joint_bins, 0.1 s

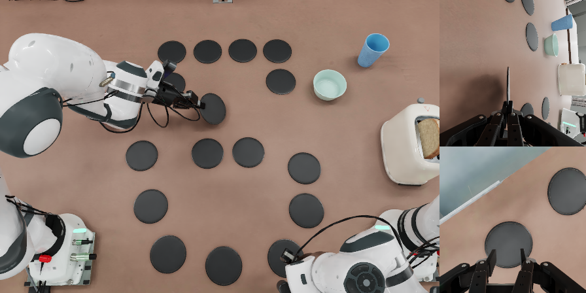R joints 72 -11 38 -169 -3 167 -34, -86 -178 82, 10 16 -98, 54 82 19, 42. L joints 130 -27 -164 -128 -103 129 64, 428 90 78, -1 -82 -57, -16 -56 81, 4. Camera -90 17 1032, 36 1 -93, -1 -100 -2

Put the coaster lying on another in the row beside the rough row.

128 128 128 128 128 128 128 121 128 128 128 128 128 128 128 0
